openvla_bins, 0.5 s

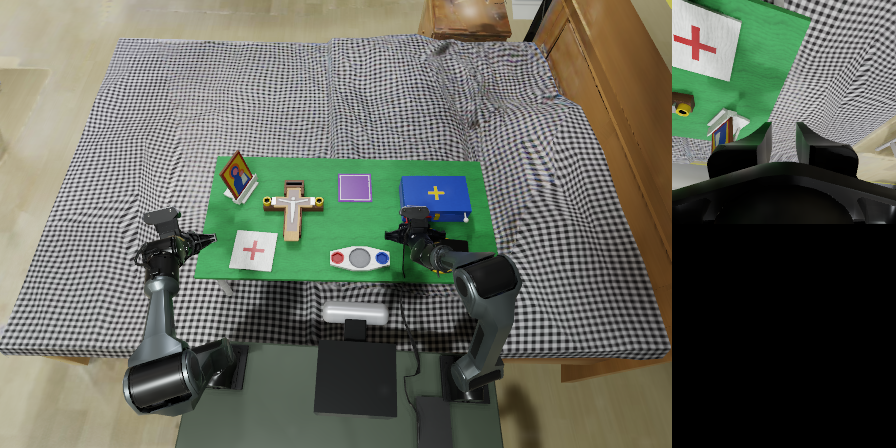R 218 7 1159, 0 -29 96, -100 -1 -1, 34. L -370 49 974, -17 -4 98, -96 25 -16, 21. Camera 1347, 2 -47 -88

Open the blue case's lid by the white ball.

129 127 126 128 128 128 101 128 128 128 128 128 128 66
